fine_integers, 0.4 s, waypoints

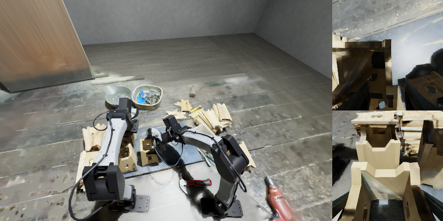R 244 157 159, -23 87 -44, 97 25 -2, 82. L 325 261 202, 40 7 -92, 0 -100 -8, 47. Camera -121 55 862, 67 1 -75, 4 -100 2
24425,15667,15907,-13129,-16640,-7991,8218,32467,26113,20153,-30017,249,-6205,4672

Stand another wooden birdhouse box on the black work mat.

24156,15872,15591,-12853,-16661,-8052,4166,32562,26209,19862,-29987,153,-6247,4616
